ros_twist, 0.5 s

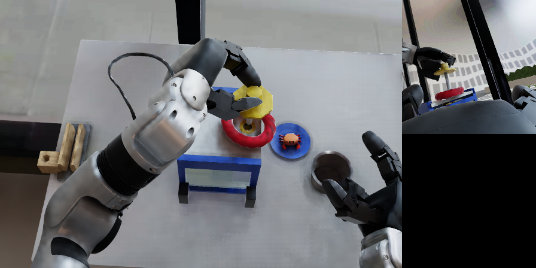R 312 -199 162, 66 57 48, 74 -61 -28, 104, tips -25 21 126, -26 144 120, -50 42 51. L 367 -57 234, -4 -73 -69, 100 -5 -1, 20, tips -6 62 120, -3 92 123, 41 35 57. Camera 6 4 773, 49 1 -87, 1 -100 -1

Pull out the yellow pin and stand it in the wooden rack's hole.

right_twist: {linear: {x: 0.000, y: 0.000, z: 0.000}, angular: {x: 0.00, y: 0.00, z: 0.00}}
right_gripper: {position: 0.104}
right_thumb: {thumb_x: 0.000, thumb_y: 0.000, thumb_z: 0.000}
right_index: {index_x: 0.000, index_y: 0.000, index_z: 0.000}
right_middle: {middle_x: 0.000, middle_y: 0.000, middle_z: 0.000}
left_twist: {linear: {x: 0.003, y: 0.106, z: 0.013}, angular: {x: -0.01, y: 0.00, z: 0.19}}
left_gripper: {position: 0.000}
left_thumb: {thumb_x: 0.000, thumb_y: 0.000, thumb_z: 0.000}
left_index: {index_x: 0.000, index_y: 0.000, index_z: 0.000}
left_middle: {middle_x: 0.000, middle_y: 0.000, middle_z: 0.000}
